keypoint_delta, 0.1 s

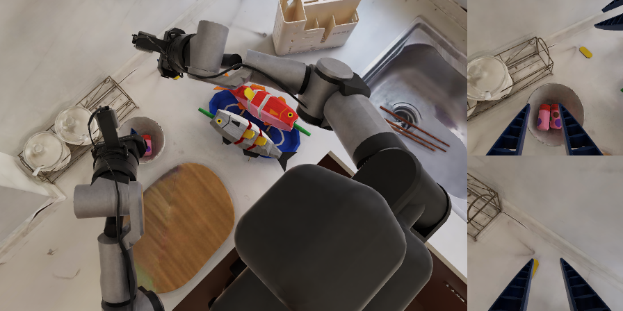R -194 935 483, -52 76 40, 24 -32 92, 38. L -279 917 248, -18 71 68, 97 0 26, 39. Camera 1240, 0 98 21, 100 0 0

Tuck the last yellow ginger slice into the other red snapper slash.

R501523499498498499518513496 L500500500504500501496500499
